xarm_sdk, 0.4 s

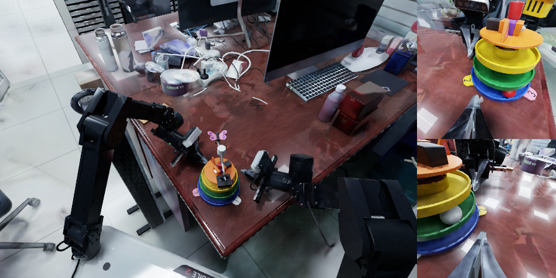R 375 -31 25, 16 93 -34, 99 -14 9, 0. L 369 114 30, -13 -93 -34, -98 16 -6, 0. Camera -43 -61 654, 61 24 -75, 36 -93 0
right.set_servo_cartesian([375.0, -31.0, 25.1, 165.8, -69.3, 95.4])
right.set_gripper_position(0)
left.set_servo_cartesian([368.7, 113.7, 29.9, -169.3, -70.1, -109.5])
left.set_gripper_position(0)

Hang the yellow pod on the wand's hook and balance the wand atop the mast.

right.set_servo_cartesian([375.0, -31.0, 25.2, 165.9, -69.3, 95.2])
left.set_servo_cartesian([361.1, 123.5, 30.6, -180.0, -70.1, -98.4])
